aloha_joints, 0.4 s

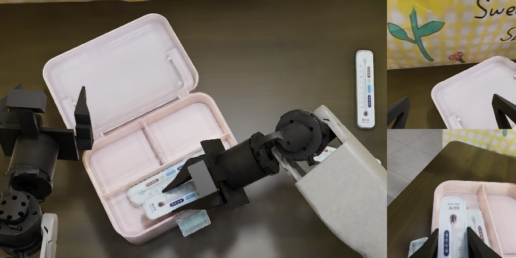R joints -5 -29 39 107 3 -3 76, 315 57 149, -37 80 -46, 88 46 10, 29. L joints -30 4 2 -127 3 27 1, 448 242 200, 94 -1 -35, -2 -100 -1, 90. Camera 159 23 1048, 28 1 -96, 5 -100 0
[-0.529, 0.067, 0.036, -2.215, 0.061, 0.474, 0.011, 1.00, -0.092, -0.514, 0.675, 1.870, 0.052, -0.052, 1.321, 0.32]

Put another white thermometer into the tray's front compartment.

[-0.529, 0.067, 0.036, -2.215, 0.061, 0.474, 0.011, 0.99, -0.091, -0.509, 0.676, 1.863, 0.051, -0.043, 1.319, 0.49]
